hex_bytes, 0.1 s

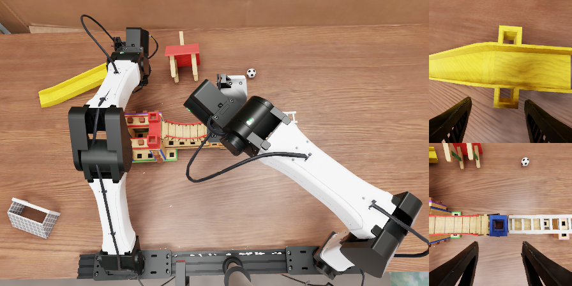R 31 632 280, -1 87 50, 100 0 3, 46. L -291 811 505, -50 79 34, 85 39 34, 60. Camera 872, -1 94 34, 100 1 0

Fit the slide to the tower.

8008008008008008007A77FD80180980080080053C
